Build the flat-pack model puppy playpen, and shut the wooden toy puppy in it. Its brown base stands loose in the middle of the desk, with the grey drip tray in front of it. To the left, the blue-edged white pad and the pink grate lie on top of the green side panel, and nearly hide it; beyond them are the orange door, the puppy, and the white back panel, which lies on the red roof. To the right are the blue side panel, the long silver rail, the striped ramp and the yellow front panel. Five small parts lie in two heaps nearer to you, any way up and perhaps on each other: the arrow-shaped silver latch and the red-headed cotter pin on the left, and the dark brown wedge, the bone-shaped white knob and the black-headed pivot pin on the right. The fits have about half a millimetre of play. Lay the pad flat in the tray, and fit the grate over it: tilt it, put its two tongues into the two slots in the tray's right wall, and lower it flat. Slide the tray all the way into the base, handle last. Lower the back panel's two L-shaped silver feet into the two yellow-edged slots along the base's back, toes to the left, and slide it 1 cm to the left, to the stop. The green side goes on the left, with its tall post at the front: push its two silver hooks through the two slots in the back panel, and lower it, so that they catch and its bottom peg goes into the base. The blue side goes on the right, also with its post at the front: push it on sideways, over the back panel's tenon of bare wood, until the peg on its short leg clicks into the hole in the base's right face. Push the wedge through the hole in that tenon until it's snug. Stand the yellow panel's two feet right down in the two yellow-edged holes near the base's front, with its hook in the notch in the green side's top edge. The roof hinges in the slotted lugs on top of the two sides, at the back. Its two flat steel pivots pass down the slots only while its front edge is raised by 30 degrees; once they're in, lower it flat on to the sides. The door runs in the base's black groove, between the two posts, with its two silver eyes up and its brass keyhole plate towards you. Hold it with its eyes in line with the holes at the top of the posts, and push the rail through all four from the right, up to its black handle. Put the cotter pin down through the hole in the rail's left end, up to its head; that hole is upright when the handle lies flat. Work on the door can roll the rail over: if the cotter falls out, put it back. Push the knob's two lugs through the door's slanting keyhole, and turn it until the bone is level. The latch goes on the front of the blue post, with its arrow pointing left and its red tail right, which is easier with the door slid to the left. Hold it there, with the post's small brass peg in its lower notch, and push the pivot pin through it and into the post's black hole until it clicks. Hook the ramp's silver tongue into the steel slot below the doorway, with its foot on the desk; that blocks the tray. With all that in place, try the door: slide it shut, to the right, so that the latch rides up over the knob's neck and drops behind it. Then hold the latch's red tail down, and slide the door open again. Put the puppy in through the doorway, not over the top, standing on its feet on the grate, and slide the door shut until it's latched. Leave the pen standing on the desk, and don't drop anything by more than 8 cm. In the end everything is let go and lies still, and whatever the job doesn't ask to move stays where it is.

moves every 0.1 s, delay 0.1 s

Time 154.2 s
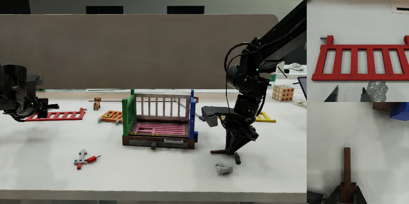C519 R545585402475597499494500600017 L406578445494551586600502506025

R500501500500500500484
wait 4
R500487500500501501490
R500474501500502501490
R498468504501512506490
R496468507503520510490
R494475509502528516490
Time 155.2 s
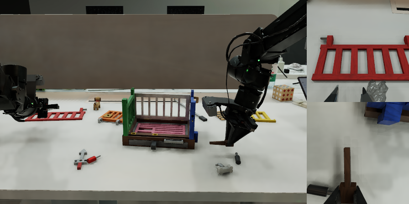C519 R544578403471596502502499600017 L406578445494551586600502506025

R493479511502532520490
R492481512501534523490
R492480514501533525490
R492480514499531527490
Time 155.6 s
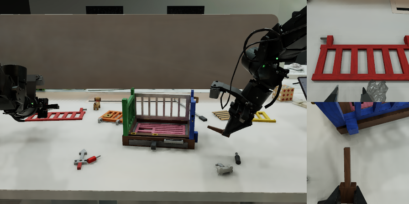C519 R543573405456589515536502593017 L406578445494551586600502506025

R492481514498529529490
R492482514495527531490
R493481515494524533490
R493481514493521534490
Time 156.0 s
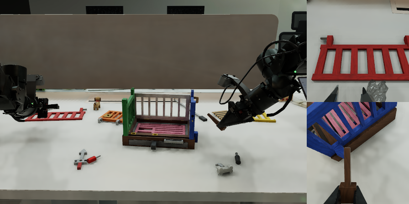C519 R542569408435569532565529570017 L406578445494551586600502506025

R493480514492518535490
R492480514489514536490
R492481514487510537490
R493484513484506536490
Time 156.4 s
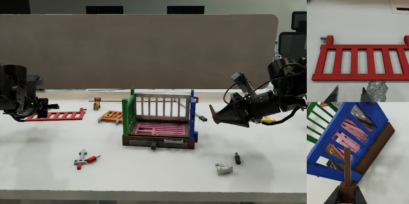C519 R540567411419543539558566548017 L406578445494551586600502506025

R493484513483502536490
R493484513481497533490
R493485513479493530490
R493486513480490524490
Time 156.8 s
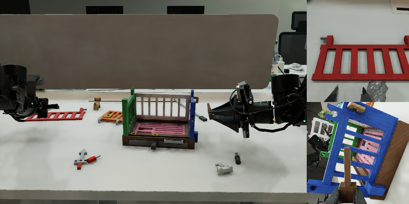C519 R537567415407516533525594523017 L406578445494551586600502506025

R492489512482489519490
R492491512487492512490
R491493513491495507490
R490493513496498503490
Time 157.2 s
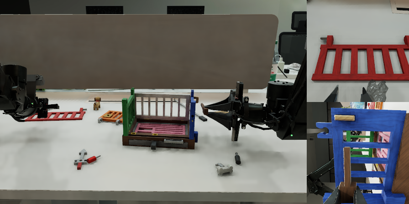C519 R533566419402502520502600502017 L406578445494551586600502506025

R491495512499501502490
R492495512501503501490
R492496513502504500490
R495495511502504500490
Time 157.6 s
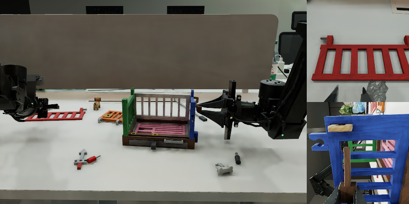C519 R529566422402501518500600498017 L406578445494551586600502506025

R499497508502503500490
R500497505
R500496505
R500496505
R500497505
R500497505
R501497504
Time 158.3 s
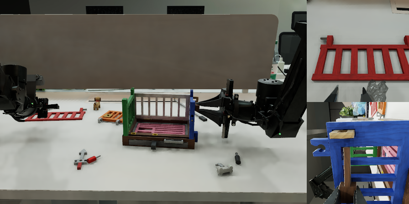C519 R528565423402501519500600498017 L406578445494551586600502506025

R501497503
R501497503
R501497503
R501498502
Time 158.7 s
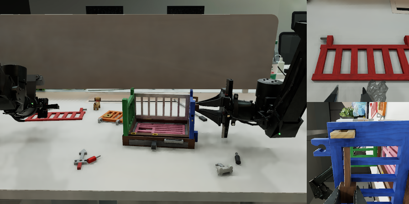C519 R528565423402500520500600498017 L406578445494551586600502506025

R501498501
R501498501
R501498501
hold
R501499502
R501500504501501500490
R500500505501502499490
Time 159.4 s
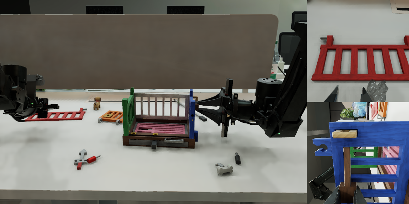C519 R528565424402500521500600499017 L406578445494551586600502506025

R500501504
R500502501
R499504495498497500490
R498505493497496500490
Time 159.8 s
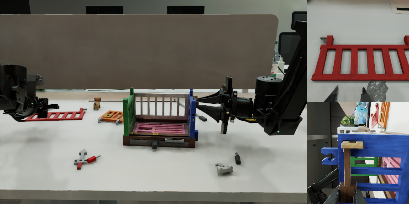C519 R528564427404500526501600502017 L406578445494551586600502506025

R498504493497496500490
R498505493497496500490
R499504494497497500490
R499503496498498500490
R499503497
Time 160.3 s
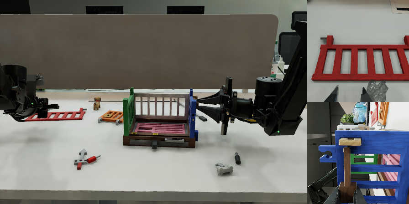C519 R528564426403501525501600501017 L406578445494551586600502506025

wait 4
R501501500
hold
R501501502500499500490
R501501503
R501500504500499501490
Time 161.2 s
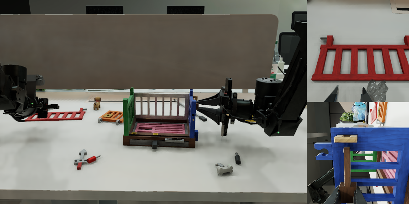C519 R528565426403501523501600500017 L406578445494551586600502506025

R501500504
R501499502
R501497502
R500498502
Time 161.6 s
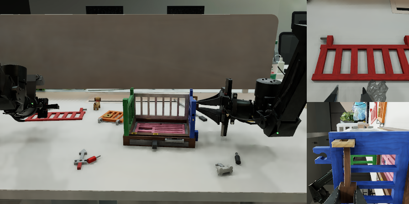C519 R528566427403500522500600499017 L406578445494551586600502506025

R500499502
R500501501
R500502501
R500500502
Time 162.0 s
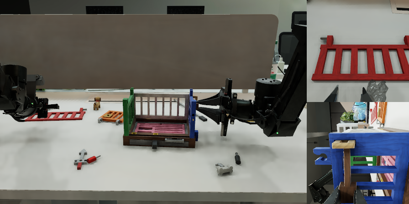C519 R528566427403500522500600499017 L406578445494551586600502506025

R501498502
R501496502
R500496501
R500497502501499500490
R500498502
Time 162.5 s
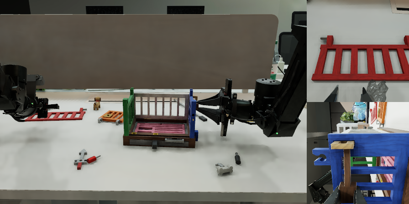C519 R528566427402500522500600499017 L406578445494551586600502506025

R500500502
R501502501
R501500502
R501499502
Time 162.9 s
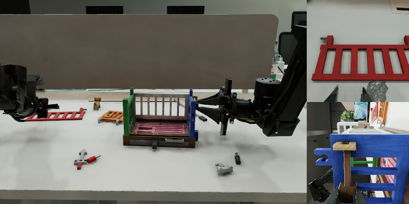C519 R528565427402500521500600500017 L406578445494551586600502506025

R500499505500503500490
R499499508500506500490
R498499509500506500490
R500499509500506500490
R500499508500505500490
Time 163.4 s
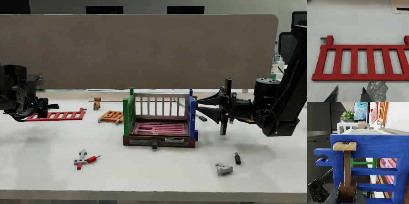C519 R528565428402500522500600501017 L406578445494551586600502506025

R501499507499505500490
R501499507499505500490
R501499507499504500490
R501499507500504500490
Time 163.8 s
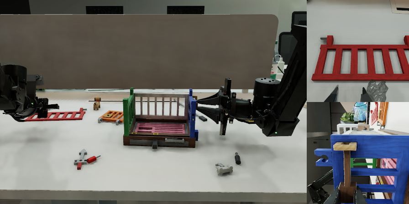C519 R528565428403500523500600501017 L406578445494551586600502506025

R501499506500504500490
R501500504
hold
R500500497
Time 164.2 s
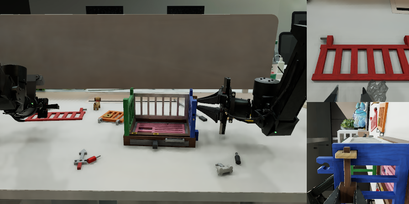C519 R528565430404500528500600501017 L406578445494551586600502506025

R499500497
R499500497
hold
R500500501
R501500505
R500500505500498500490
R500500506
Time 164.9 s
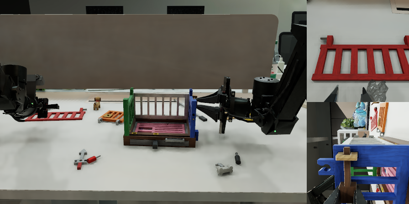C519 R528565431404500527500600500018 L406578445494551586600502506025

R500500507
R500500507
R500500507
R500500508
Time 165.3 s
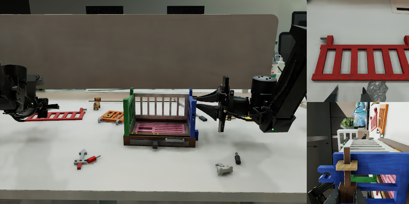C519 R528565433403500526500600500018 L406578445494551586600502506025

R500500507
R500500506501499500490
R500500506
R500500506
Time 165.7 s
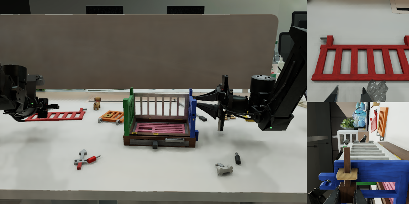C519 R528565436403500526500600500018 L406578445494551586600502506025

R499500506
R499500504
R500501502
hold
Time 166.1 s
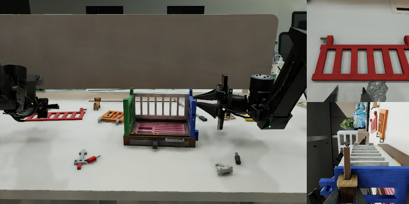C519 R528565437403500525500600500018 L406578445494551586600502506025

hold
R500500501501499500514
R500500501501499500512
R511501498501500500510
R522501493
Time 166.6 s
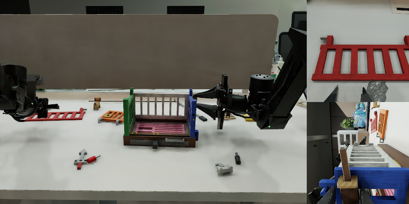C519 R528565437403500525500600501029 L406578445494551586600502506025

R536498496502505498500
R543492500505510496500
R542489508509519490500
R540492513511527484500
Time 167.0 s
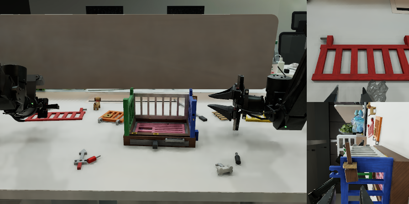C519 R542565437406503533504600503029 L406578445494551586600502506025

R535498516511529477500
R533501515509527473500
R530505513506523469495
R529507511503521467495
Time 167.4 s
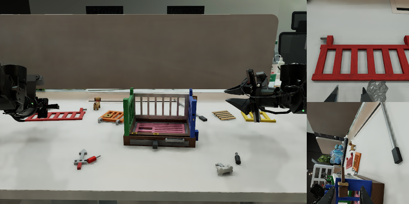C519 R556562442426520564534594509028 L406578445494551586600502506025

R528509510500517464495
R527510509497514463500
R528510509495510461500
R529511508493508461500
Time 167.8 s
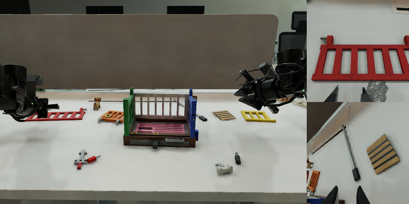C519 R566564445452543577568574501023 L406578445494551586600502506025

R530513507490505461500
R531515507488503462500
R534522507484501462495
R537527507482499463495
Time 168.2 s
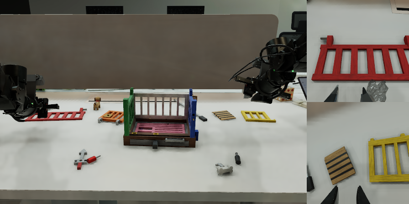C519 R578566450489567573596527490021 L406578445494551586600502506025

R525519502488498477500
R511509498494499490500
hold
R501498501
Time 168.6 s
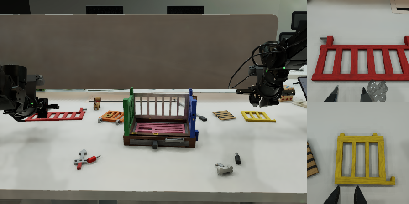C519 R585571452506576564599501490018 L406578445494551586600502506025

hold
hold
R502511507
R504520512499501500500
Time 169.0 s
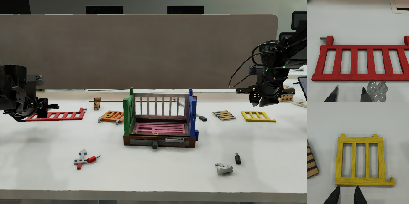C519 R585571452506576564600500490018 L406578445494551586600502506025

R504520511
R504514511
R504509512
R503510511
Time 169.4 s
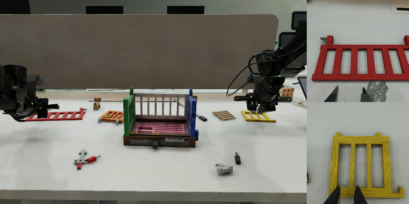C519 R585578455506578563599500490018 L406578445494551586600502506025

R501506507
R501503507
R501502508
R501504507
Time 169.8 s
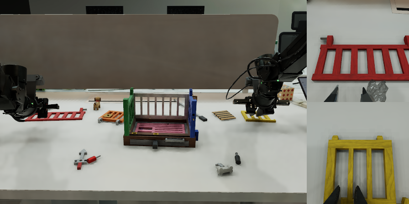C519 R586582458506577563599500490018 L406578445494551586600502506025

R501505506
R501502505
R501502505
R501503506
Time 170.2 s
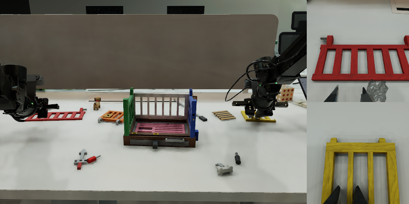C519 R586584460506577563599500490018 L406578445494551586600502506025

R501503504
R501503501
R501502500
R501502500
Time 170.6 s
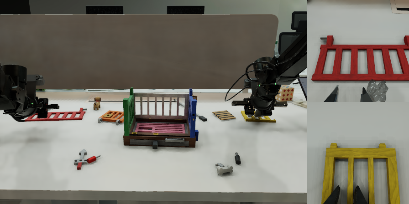C519 R586584461507576564599500490018 L406578445494551586600502506025

R501503499499501500483
R501503499499501500483
R500503499499500500494
R499503498499500500496
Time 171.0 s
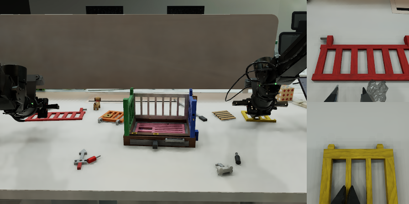C519 R587584462508576564599499489006 L406578445494551586600502506025

R499502498
R500502498
R500502498
R500502498
R500502498
R500502499
R500502499
R500502499
R500502499
R500502499
R500502499
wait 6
R496487496
R493474493499498499495
R478467479499493495495
R464461472502489490495
R458456469505484487495
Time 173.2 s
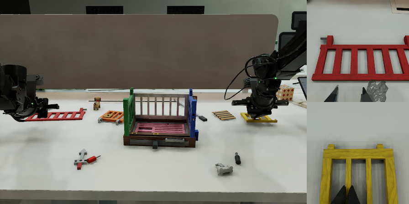C519 R584582455507581558600498491006 L406578445494551586600502506025

R461455468505482485495
R468456466505480483495
R472457464505479481495
R473458462504476479495
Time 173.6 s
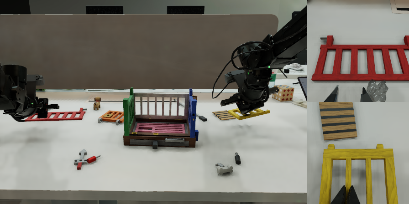C519 R569572439507581558597481514006 L406578445494551586600502506025

R474458461503474478495
R477460460503472476495
R479461459503470475495
R481464461502469474495
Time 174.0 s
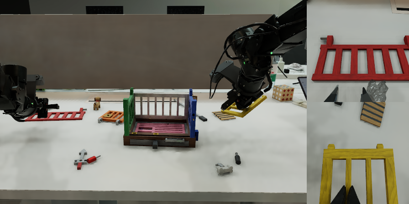C519 R557559419509580560575455549006 L406578445494551586600502506025

R483465463502469473495
R485469467502469473495
R486471469503469474495
R487473473503469474495
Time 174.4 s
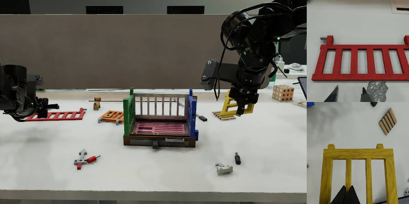C519 R550551402510578562531438572006 L406578445494551586600502506025

R486475475503470474495
R485478479503470474495
R484480482503470474495
R482482487503470473495
